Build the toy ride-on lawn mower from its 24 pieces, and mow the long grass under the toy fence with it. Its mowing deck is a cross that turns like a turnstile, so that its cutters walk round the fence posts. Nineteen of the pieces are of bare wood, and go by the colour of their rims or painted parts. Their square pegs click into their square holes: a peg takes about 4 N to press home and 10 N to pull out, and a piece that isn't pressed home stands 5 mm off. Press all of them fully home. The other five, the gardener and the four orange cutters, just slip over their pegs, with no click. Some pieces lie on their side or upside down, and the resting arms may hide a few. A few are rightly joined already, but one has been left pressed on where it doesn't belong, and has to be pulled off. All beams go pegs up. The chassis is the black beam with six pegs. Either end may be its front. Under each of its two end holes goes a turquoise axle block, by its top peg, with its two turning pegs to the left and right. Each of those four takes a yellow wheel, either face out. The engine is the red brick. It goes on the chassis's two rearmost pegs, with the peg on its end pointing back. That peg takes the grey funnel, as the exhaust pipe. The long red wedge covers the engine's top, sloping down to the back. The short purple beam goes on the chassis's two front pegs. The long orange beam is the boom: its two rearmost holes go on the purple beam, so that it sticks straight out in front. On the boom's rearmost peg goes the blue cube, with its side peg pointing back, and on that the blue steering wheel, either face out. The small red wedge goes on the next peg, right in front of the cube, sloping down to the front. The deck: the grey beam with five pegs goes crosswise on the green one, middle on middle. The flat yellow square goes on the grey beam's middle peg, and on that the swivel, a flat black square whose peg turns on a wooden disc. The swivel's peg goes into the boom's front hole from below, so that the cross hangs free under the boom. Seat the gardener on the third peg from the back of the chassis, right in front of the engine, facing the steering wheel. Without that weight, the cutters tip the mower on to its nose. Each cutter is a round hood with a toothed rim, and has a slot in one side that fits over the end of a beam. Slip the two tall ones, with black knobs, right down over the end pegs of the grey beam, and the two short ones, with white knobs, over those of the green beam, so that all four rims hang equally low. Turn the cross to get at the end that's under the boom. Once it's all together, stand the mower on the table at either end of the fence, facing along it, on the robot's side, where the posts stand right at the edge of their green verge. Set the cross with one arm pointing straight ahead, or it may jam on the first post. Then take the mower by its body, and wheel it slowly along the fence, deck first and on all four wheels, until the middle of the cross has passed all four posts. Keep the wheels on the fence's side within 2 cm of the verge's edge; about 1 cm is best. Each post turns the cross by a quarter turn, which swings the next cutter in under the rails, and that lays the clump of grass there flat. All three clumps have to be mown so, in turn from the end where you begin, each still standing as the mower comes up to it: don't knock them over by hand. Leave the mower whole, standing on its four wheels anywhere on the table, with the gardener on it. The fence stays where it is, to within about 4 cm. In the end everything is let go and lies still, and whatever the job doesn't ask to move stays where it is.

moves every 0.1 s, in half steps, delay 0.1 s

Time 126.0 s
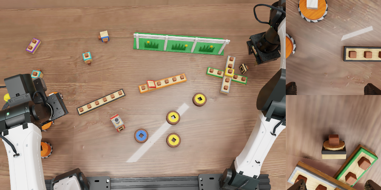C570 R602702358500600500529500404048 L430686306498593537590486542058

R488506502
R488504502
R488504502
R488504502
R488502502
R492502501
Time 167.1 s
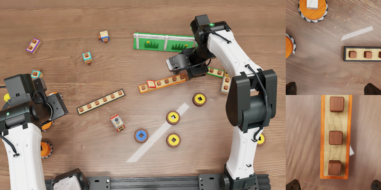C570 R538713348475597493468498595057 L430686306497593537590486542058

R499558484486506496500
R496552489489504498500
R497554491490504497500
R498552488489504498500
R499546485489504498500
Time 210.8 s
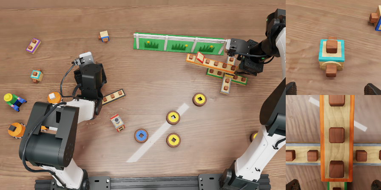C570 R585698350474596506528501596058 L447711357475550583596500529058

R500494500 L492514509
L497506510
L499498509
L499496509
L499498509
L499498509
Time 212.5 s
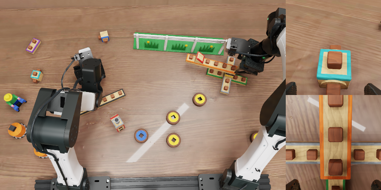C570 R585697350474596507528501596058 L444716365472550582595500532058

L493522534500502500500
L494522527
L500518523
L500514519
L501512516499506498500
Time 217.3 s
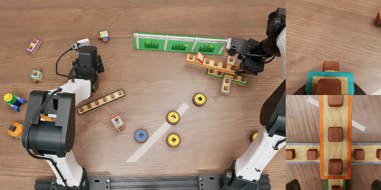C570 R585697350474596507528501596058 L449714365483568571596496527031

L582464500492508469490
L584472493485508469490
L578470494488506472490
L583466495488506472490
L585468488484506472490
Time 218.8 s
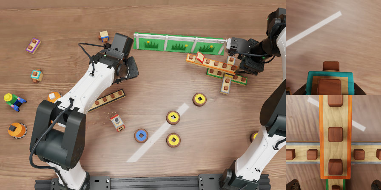C570 R585697350474596507528501596058 L490705344521593529593471525031

L572508469470496485490
L574506462464496487490
L567508469468496488490
L571506467467494490490
L572506457461494492490
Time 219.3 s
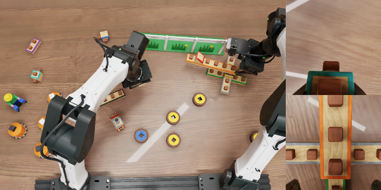C570 R585697350474596507528501596058 L501704336527596510591471531031

L566508465468494492490
L567508460466494493490
L566508452461492496490
L561508462465492497490
L566510457463492498490
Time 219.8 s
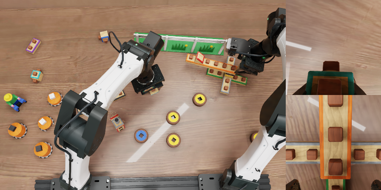C570 R585697350474596507528501596058 L512703325529595488590477538031

L565508450460490501490
L558510459466492501490
L560510454465490503490
L557510451462488507490
L553512457466490505490
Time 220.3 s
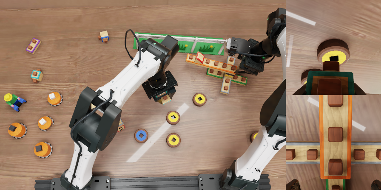C570 R585697350474596507528501596058 L521701315528591469589488544031

L550518460468490507490
L542518462470490506490
L539520466473490507490
L535520471475492506490
L528528482481494506490
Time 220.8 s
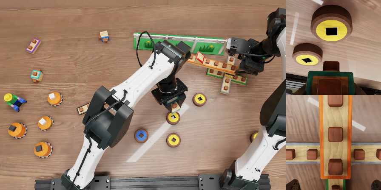C570 R585697350474596507528501596058 L528701308526586456588498548031

L520534491487496505490
L515536493491496503490
L513536495492496503490
L510540492491496505490
L504544488487498506490
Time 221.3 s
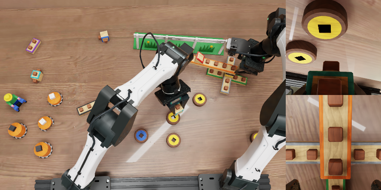C570 R585697350474596507528501596058 L530703308528585455587498549031

L504544486488498508490
L504542486487498506490
L504538486490498508490
L504536486490498508490
L502536487490498508490
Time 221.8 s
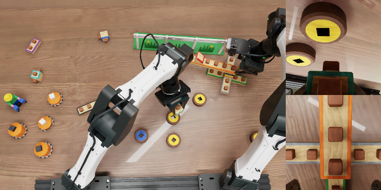C570 R585697350474596507528501596058 L531704308528585455587498550031

L502534487490498508490
L501530489489498506490
L502516493494500502490
L501506497
hold
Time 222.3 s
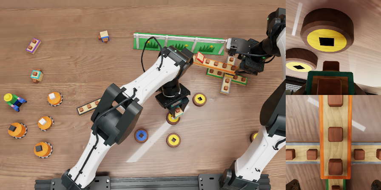C570 R585697350474596507528501596058 L531708307525583451586503550031

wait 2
L496504501498498501490
L494510502496498501490
L492512503496496501490
L491516503494496502490
L491518503495496504490
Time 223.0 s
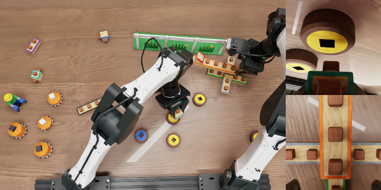C570 R585697350474596507528501596058 L531710306526583450586504550031

L491516503495496504490
L491510505496496501490
L494506506
L496502506
L494502506
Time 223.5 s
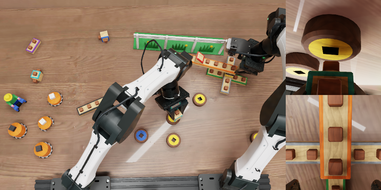C570 R585697350474596507528501596058 L530712305525582448586506551031

L494502506
L494500508
L494500508
L496500508
L496500506
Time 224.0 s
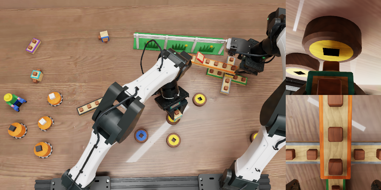C570 R585697350474596507528501596058 L530712306525582448586506551031

hold
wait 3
L500504500499500503490
L499508498
L499512498497500503490
L499512498
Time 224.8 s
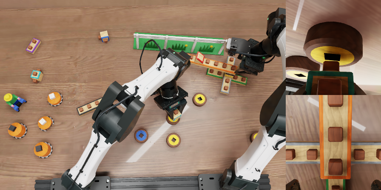C570 R585697350474596507528501596058 L529713306525581447585507552031

L499512498497500503490
L499510498
L498508501
L497510503501502504490
L498510505
L497510510
L498510511
L499510515
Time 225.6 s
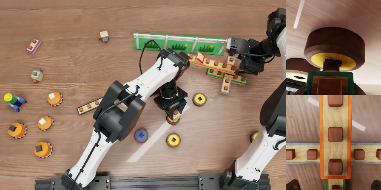C570 R585697350474596507528501596058 L529714306525580446585509552031

L499510517503504503490
L500510519505504502490
L501510521507504502490
L501510523509504501490
L501508515515504499490
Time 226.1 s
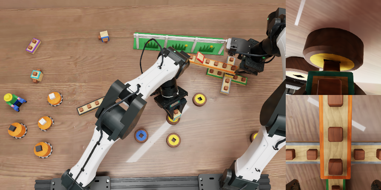C570 R585697350474596507528501596058 L530714306525579444584511553031

L500508506518504498490
L497504497519506500490
L492498488520506502490
L490500489524504502490
L490500489519504506490
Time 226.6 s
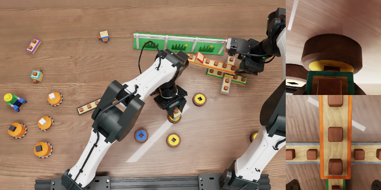C570 R585697350474596507528501596058 L530715307530582451584501554031

L490498491514506510490
L492498494511506509490
L492496494511506507490
L492496494509506508490
L492496494509506508490
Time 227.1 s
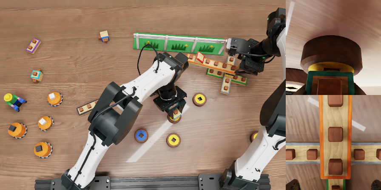C570 R585697350474596507528501596058 L530716307530584454584500554031

L492496496509506508490
L494496496506504506490
L496496499
L496498501
hold
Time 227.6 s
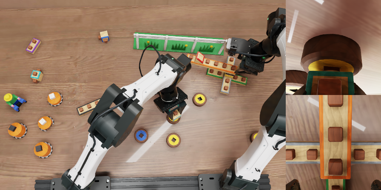C570 R585697350474596507528501596058 L529716306526586457586500552031

hold
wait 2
L498512501
L498524501
L492536501500500506490
L485546501499500511490
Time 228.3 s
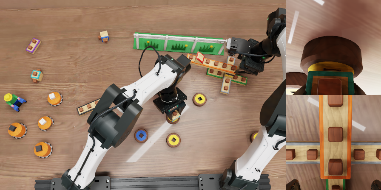C570 R585697350474596507528501596058 L529716306526587457586500552031

L478558503499502517490
L472570503501502521490
L472570503501502521490
L471568501499502522490
L468568500499502522490
L479550501499500515490
L487534500497500510490
L496520499497500503490
L504508501497498499490
L504508501
L503510501
L503510501
L503510501
L504510501
L504510501
L503510501
L503508501
L501504502497500497490
L499498504498498494490
L501498504498500494528
L501500502499500496528
L501500504499500496522
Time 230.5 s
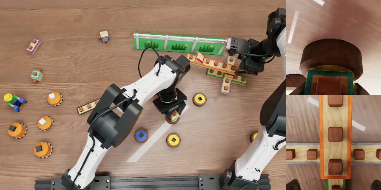C570 R585697350474596507528501596058 L528717306525587457585501552057

L502498506
L502496506
L502496506
L504496505
L504496505
L505484513502500493500
L503470522504500492500
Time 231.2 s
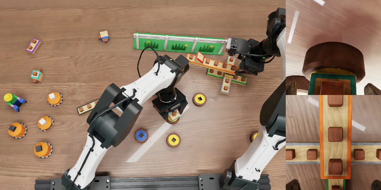C570 R585697350474596507528501596058 L528717307525587457585501552057

R484482491500496500520 L499456528502500495500
R470464479500492500520 L498442532504500494500
R452462464502488499510 L499436528508504493500
R434468455504484499500 L496434518511508494500
R431486445500482500500 L496430514513510494500
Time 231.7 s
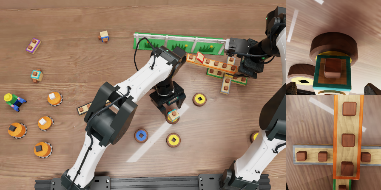C570 R579691345474596506523500597078 L525709310526586456585501552057

R433504440497482499500 L496418512522514490500
R435512440497482499500 L494404513532516489500
R438510441497482499500 L492394513538516487500
R442518442497482499500 L466408512542512488500
R446528440499482498500 L441430507542508492500
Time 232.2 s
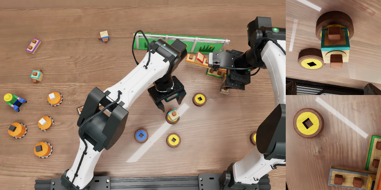C570 R566691333473596503510500599078 L524696311528590467589489545057

R450536441497482499500 L422450501537506496500
R466542457497488499500 L411468501535502499500
R483546476497494499500 L410480497534500501500
R492552484495496498500 L406482492535500503500
R495540485495498498500 L435484495527500504500
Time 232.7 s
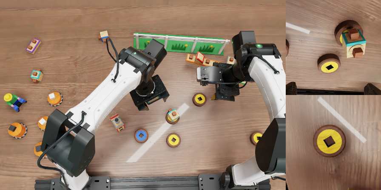C570 R560697327473596502503498600078 L507690310533594487587475542057

R494536487495498498500 L434486493527500504500
R492536490 L427490491529498505500
R490540491 L410488484532496506500
R492536488493500498500 L436484492527498504500
R495528487491500499500 L438486492525498506500
